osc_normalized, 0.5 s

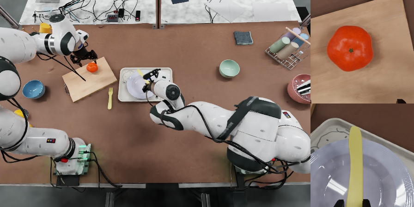R 389 74 118, 54 36 -76, 55 -83 0, 23. L 519 459 148, -1 -2 -100, 24 -97 2, 89. Camera -97 20 1040, 36 1 -93, 0 -100 -1

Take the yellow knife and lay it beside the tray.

[0.040, -0.431, -0.080, -0.014, 0.011, -0.282, 0.99, 0.004, 0.006, -0.007, -0.001, -0.008, -0.014, -1.00]
